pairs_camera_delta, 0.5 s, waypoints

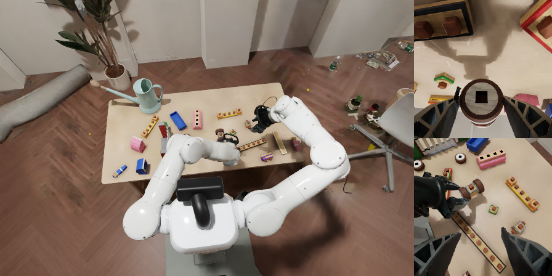R 244 -65 1225, -44 24 86, 38 -82 43, 51. L 87 11 1379, -9 -26 96, -97 22 -3, 51. Camera 1304, -2 -46 -89

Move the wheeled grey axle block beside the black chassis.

R: position x=+0 y=+0 z=+0 rotation rx=+0.1 ry=+0.0 rz=+0.0 | L: position x=+6 y=+10 z=+20 rotation rx=-0.4 ry=-0.7 rz=+2.5 grip=-41
